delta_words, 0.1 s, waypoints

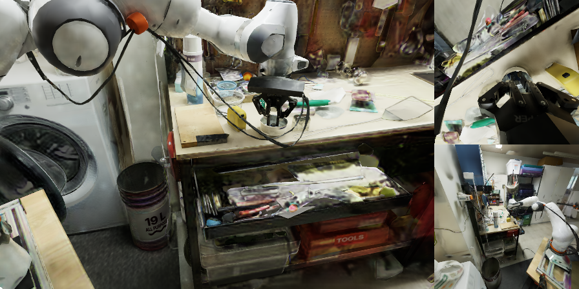R 177 386 727, 6 100 5, -93 4 36, 25. Camera 416, 0 54 84, 100 1 0

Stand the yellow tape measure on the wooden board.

R right 3 away 1 cw 1 tipright 1 open 1
